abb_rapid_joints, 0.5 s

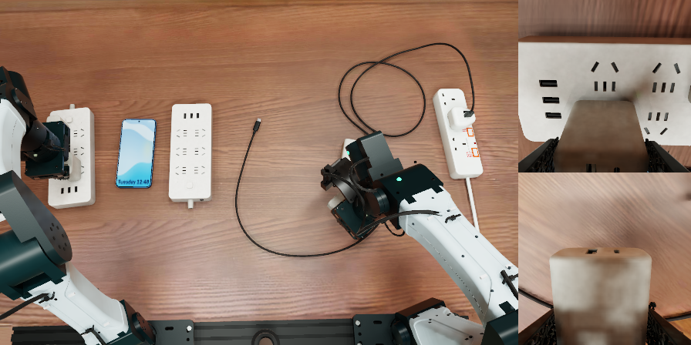R joints 20 79 46 -50 -4 -19, 222 -157 79, 9 11 -99, 63 -78 -3, 47. L joints 25 115 86 -62 -1 -70, 336 404 73, -2 0 -100, 100 9 -2, 47. Camera 47 29 905, 30 -1 -95, -3 -100 0
T_ROB_R: MoveAbsJ [20.4,78.6,46.5,-50.1,-4.1,-19.1], vmax, fine, tool0;
T_ROB_R: g_MoveTo 47.3;
T_ROB_L: MoveAbsJ [24.8,115.0,85.7,-61.7,-0.7,-70.4], vmax, fine, tool0;
T_ROB_L: g_MoveTo 47.5;

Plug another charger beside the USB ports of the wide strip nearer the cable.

T_ROB_R: MoveAbsJ [20.3,77.1,48.3,-50.6,-4.0,-19.3], vmax, fine, tool0;
T_ROB_R: g_MoveTo 3.4;
T_ROB_L: MoveAbsJ [25.0,115.0,85.7,-61.7,-0.4,-70.4], vmax, fine, tool0;
T_ROB_L: g_MoveTo 4.0;
